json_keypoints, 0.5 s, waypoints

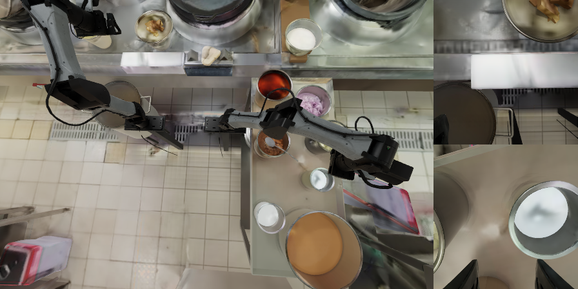R -199 -624 185, -3 -13 -99, -97 24 0, 44. L 272 256 317, 45 0 -89, 2 -100 2, 98. Camera -263 -228 870, 19 7 -98, 4 -100 -6
{"right": {"points": [-196.0, -608.1, 304.4, -168.3, -631.4, 185.6, -230.4, -615.8, 185.3]}, "left": {"points": [218.8, 256.7, 424.5, 273.9, 197.0, 318.1, 271.1, 315.2, 316.1]}}

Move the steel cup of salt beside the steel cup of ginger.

{"right": {"points": [-205.3, -605.7, 301.4, -178.1, -627.1, 182.0, -241.5, -613.6, 182.7]}, "left": {"points": [218.8, 256.7, 424.5, 273.9, 197.0, 318.3, 271.2, 315.2, 316.3]}}
